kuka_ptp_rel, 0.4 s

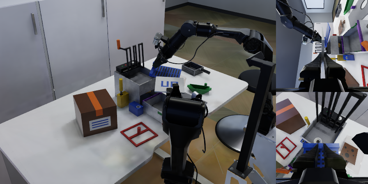R joints 26 103 -98 6 53 -8, 428 -53 207, 51 31 -80, 54 -84 1, 12. L joints -60 64 -12 -30 -56 107, 231 73 201, 82 -57 3, 2 -2 -100, 5. Camera -366 801 762, 63 -58 -52, -68 -73 0

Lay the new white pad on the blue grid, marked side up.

R: PTP_REL {A1 1.52, A2 0.29, A3 -1.40, A4 0.71, A5 2.86, A6 -1.21}
R: GRIP(0.2)
L: PTP_REL {A1 -2.56, A2 -0.85, A3 0.28, A4 -2.29, A5 0.27, A6 1.43}
L: GRIP(0.0)
